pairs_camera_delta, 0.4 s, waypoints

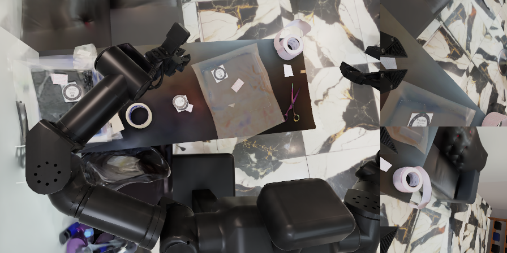R 531 -239 735, -47 -66 59, 86 -50 12, 103. L -22 -261 809, 37 -40 84, 72 69 1, 18. Camera 866, 9 -8 -99

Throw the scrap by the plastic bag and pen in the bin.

R: position x=+0 y=+0 z=+0 | L: position x=+0 y=-2 z=-4 rotation rx=+0.7 ry=+0.1 rz=-0.1 grip=-8
